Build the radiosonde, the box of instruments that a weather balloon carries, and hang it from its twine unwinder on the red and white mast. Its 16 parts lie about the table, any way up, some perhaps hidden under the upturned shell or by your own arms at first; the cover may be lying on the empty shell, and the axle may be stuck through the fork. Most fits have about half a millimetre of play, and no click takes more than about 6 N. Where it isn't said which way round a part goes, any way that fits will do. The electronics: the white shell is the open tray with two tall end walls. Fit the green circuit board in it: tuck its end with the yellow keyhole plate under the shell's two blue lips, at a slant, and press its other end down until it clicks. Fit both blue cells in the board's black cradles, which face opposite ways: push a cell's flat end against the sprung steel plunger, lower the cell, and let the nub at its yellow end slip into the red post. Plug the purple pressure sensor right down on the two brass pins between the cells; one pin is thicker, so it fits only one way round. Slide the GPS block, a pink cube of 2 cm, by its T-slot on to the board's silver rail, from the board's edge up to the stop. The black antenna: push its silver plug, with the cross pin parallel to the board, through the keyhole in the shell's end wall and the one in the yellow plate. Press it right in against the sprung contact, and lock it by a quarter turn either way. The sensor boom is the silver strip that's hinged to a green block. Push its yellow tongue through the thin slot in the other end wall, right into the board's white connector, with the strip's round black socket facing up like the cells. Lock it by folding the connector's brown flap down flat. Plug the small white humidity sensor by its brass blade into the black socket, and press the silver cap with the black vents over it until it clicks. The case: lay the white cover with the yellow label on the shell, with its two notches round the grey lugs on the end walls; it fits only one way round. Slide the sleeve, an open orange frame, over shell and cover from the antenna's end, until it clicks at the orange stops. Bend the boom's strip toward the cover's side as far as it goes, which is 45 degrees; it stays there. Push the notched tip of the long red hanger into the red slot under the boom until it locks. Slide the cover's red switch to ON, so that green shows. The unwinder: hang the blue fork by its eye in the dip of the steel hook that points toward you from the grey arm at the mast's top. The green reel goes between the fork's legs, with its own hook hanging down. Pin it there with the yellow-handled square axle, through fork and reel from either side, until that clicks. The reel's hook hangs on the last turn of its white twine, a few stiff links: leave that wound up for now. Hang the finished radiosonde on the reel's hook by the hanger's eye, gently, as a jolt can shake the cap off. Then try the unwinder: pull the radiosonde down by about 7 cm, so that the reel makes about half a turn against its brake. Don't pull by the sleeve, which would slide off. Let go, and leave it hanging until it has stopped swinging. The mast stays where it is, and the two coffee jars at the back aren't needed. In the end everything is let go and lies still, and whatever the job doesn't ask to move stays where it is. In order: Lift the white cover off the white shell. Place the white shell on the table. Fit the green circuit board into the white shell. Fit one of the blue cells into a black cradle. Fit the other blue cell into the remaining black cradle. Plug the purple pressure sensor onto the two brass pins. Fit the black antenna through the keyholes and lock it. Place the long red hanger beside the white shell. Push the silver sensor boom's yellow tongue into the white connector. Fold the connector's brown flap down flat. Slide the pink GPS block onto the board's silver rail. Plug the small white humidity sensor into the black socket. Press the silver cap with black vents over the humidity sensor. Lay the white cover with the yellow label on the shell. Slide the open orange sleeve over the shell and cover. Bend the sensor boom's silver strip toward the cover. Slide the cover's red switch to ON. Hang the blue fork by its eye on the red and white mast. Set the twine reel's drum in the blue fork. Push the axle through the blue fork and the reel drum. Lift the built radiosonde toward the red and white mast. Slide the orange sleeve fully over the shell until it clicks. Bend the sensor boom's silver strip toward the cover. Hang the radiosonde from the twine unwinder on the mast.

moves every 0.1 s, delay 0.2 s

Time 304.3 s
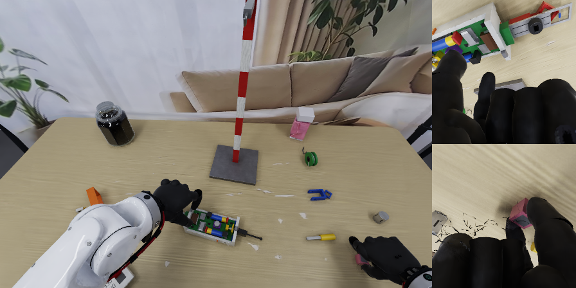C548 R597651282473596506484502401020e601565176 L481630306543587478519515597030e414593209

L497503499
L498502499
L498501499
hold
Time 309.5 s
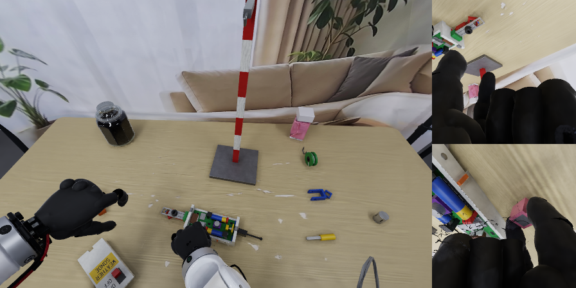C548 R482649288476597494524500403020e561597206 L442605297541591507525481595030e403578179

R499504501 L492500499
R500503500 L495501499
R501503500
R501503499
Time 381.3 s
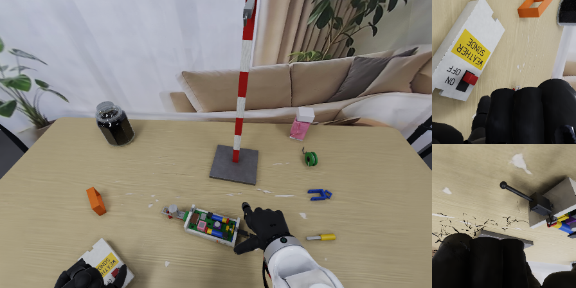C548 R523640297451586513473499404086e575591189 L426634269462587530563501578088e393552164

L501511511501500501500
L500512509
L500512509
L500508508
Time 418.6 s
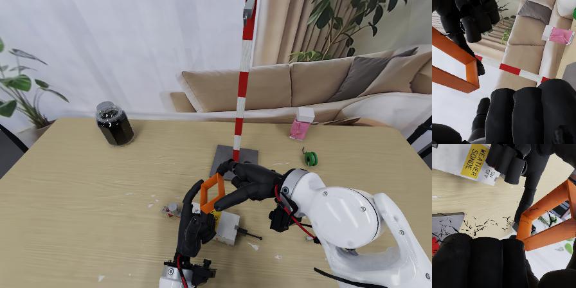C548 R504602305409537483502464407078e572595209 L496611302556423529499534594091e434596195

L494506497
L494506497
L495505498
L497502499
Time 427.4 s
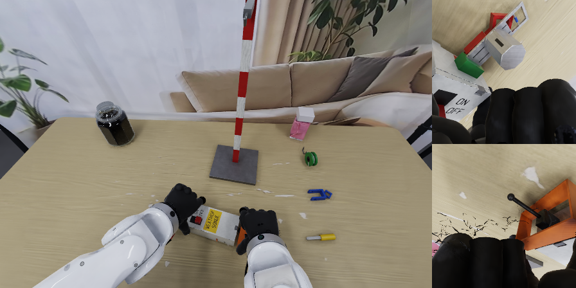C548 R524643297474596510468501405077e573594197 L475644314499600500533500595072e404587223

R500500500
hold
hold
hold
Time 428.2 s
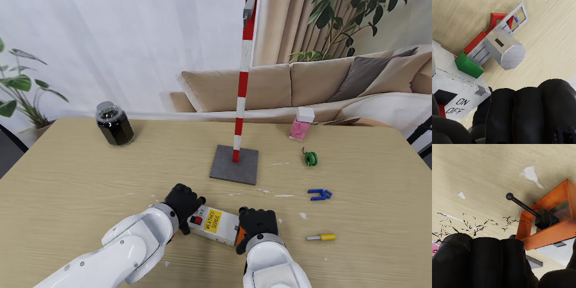C548 R524643297474596510468501405077e572594197 L475644314499600500533500594072e404587223

R495499500
R495500500
R495500501
R495499502
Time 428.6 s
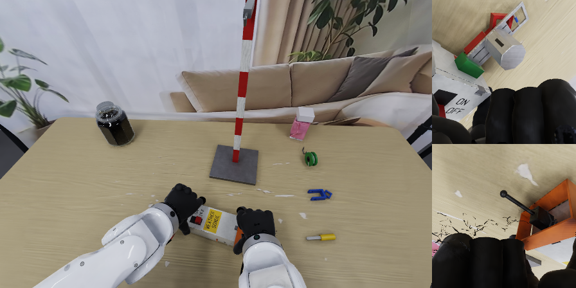C548 R522643297474596511467501406077e571594197 L475644314499600500533500594072e404587223

R494499502
R493499502
R492499502
R491500502
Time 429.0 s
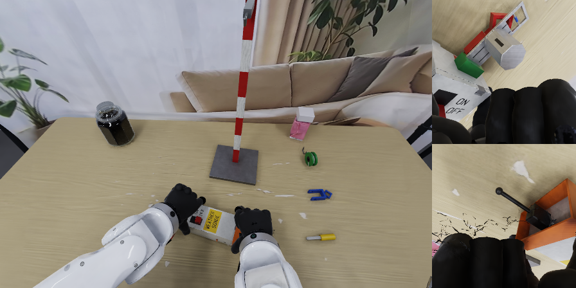C548 R521643298474596511467501406077e570595198 L475644314499600500533500594072e404587223

R493500502
R496500501
R500500500
hold
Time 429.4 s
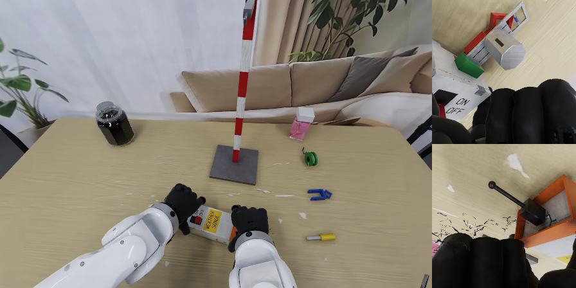C548 R519643299474596511467502406076e568595199 L475644314499600500533500595072e404587223

hold
hold
hold
R503500499
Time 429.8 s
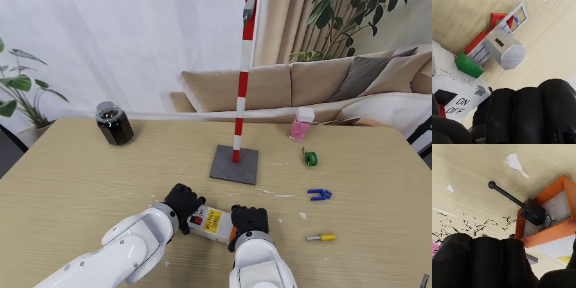C548 R519643299474596511467502406076e568595199 L475644314499600500533500595072e404587223

R506499498
R505499498
R506500498501501502490
R507501498502500505490 L498500501
R507500499502500503490
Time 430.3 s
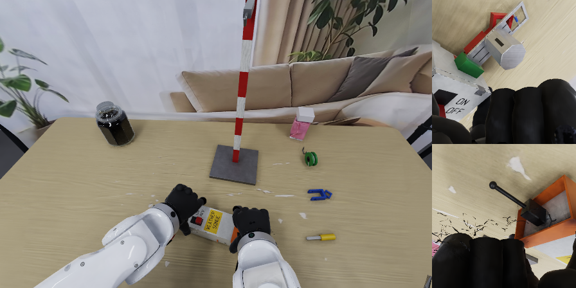C548 R520643298473596511467501405076e570595198 L476644313499600500533500594071e404587223

R507500499503500504490
R506500498504500508490
R507501498503500505490
R505500499
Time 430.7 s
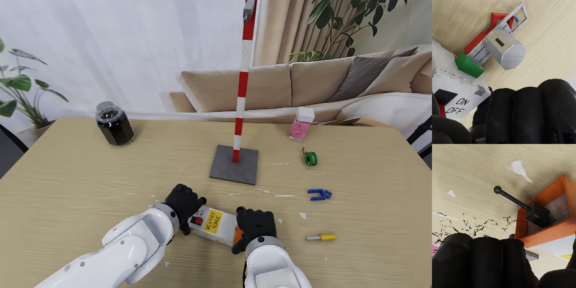C548 R521643297465593514468502405076e572594195 L476644313499600500533500594071e404587223

hold
hold
hold
hold
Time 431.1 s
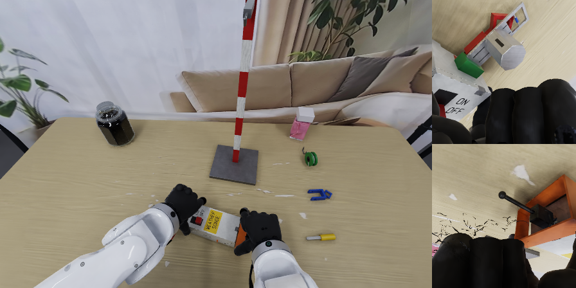C548 R523643297463592515468503405076e574592193 L476644313499600500533500594071e404587223

R501501500
R501502500
R500504500
R500505500
R500504500499501500490
R500505499
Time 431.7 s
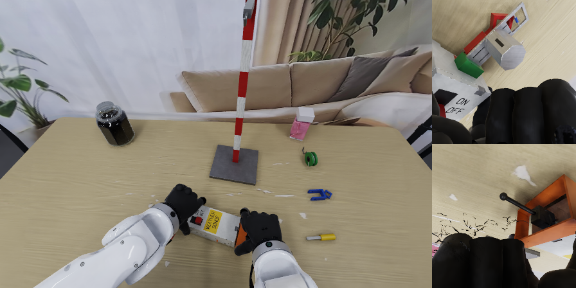C548 R523644297463592516468503405076e574592193 L475644314499600500533500594071e404587223

R500500500500500500490
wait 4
R498500500
R496500499
R495500499
R495500500499500501490
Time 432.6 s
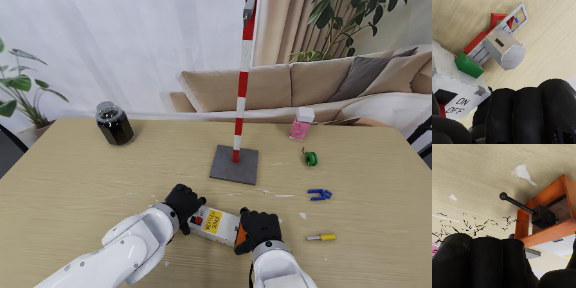C548 R523644297463592516467503406076e574593193 L475644314499600500533500594071e404587223

R495499501
R495499502
R493499502
R493500502
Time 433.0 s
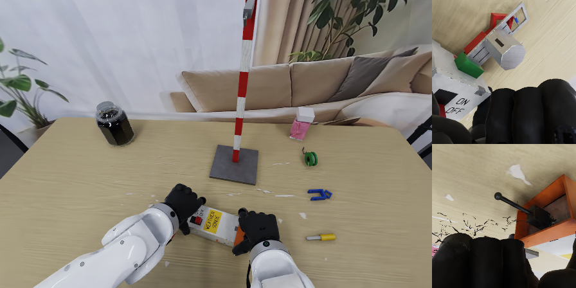C548 R521644297463591515467502406076e573593193 L475644314499600500533500594071e404587223

R491500502
R490499503
R492499502
R495500501
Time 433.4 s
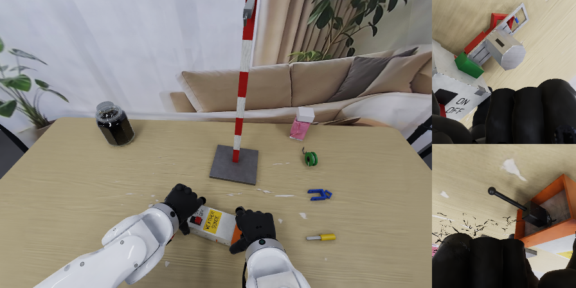C548 R519644298463592515467503406076e572594194 L475644314499600500533500594071e404587223

R497500500
R498500500
R498500500
R498499500
R498500500
hold
R495500501501501501490
R492501502
R491501502
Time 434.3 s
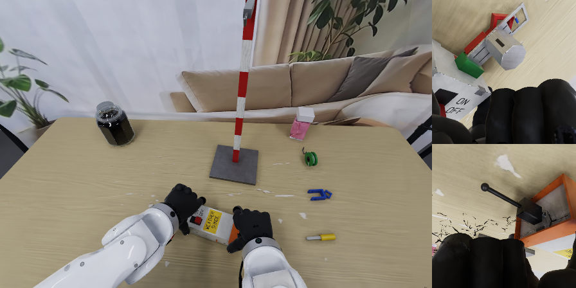C548 R518644298462591516467503406076e570594195 L475644314499600500533500594071e404587223

R491500502
R492500503
R491500503
R491500503
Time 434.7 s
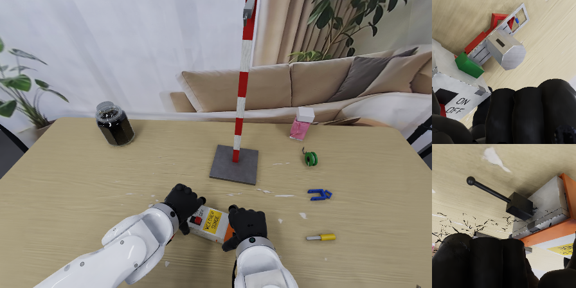C548 R514644299462591517466503406076e568595196 L475644314499600500533500594070e404587223

R491501503
R491501503
R490501502 L502500499
R491501500 L503500498
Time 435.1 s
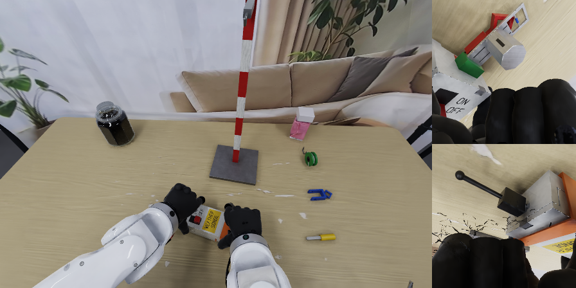C548 R512644301462591517466503406076e565596198 L474644314499600501532500595070e404587223

R490501500 L505500497
R500500500500500500490 L505500497
R500500500 L506501496
L507501496
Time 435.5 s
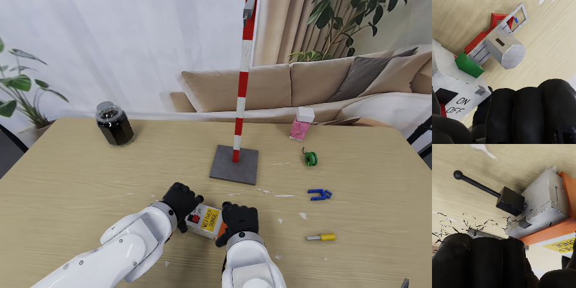C548 R511644302463591518465504406075e564596199 L473644315498600501531500595070e404587223

L506500496
L506500496
R496501501501498502490 L506500496
R493502502503496504490 L506501496
R492502502502497503490 L506501496
R491502500500498501460 L506500496
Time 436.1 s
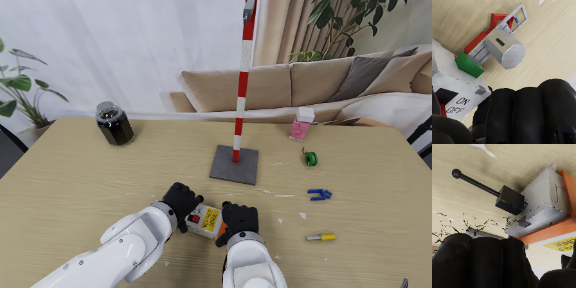C548 R510644303461590519466505406074e564596199 L473644315498600501531500595070e404587223

R490502500499498501460 L506500496
R500500500500500500460 L506501496
R500500500 L506501496
L506501496
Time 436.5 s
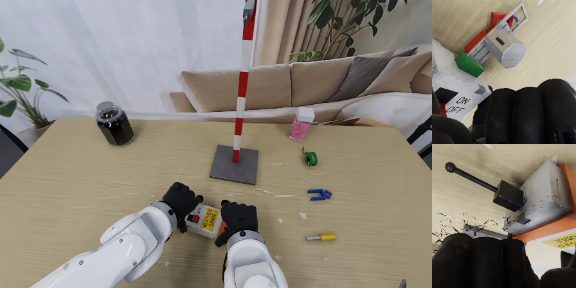C548 R509643304460589520467506406071e564596199 L473644315498600501531500595069e404587223

L506501496
L506501496
R497501497502499503490 L506501496
R495502495504498506490 L506501496
R492502496503498504490 L506501496
R490502498 L505501496
R491502498 L505501496
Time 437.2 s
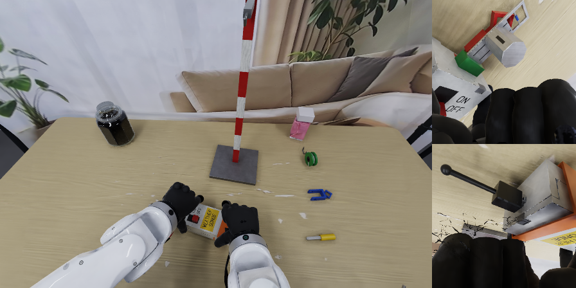C548 R509644304456587523467508406071e565596198 L474644315498600501532499595068e404587223

R489501499 L505501496
R486501499 L506501496
R487501499 L506501495
R486501498 L507501494
